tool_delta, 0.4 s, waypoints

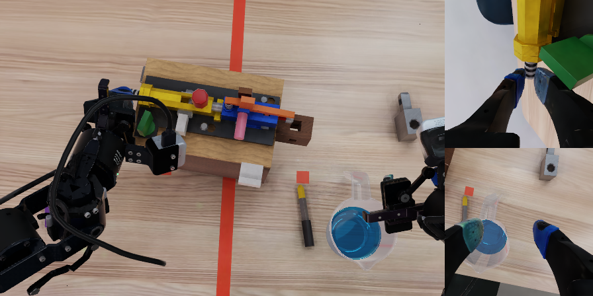R 232 638 120, -4 87 49, 99 -4 16, 49. L -131 665 238, 12 52 84, -11 85 -51, 10. Camera 819, 0 97 24, 100 0 0

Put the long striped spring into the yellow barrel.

R500500500500500500501 L503502478500500500515
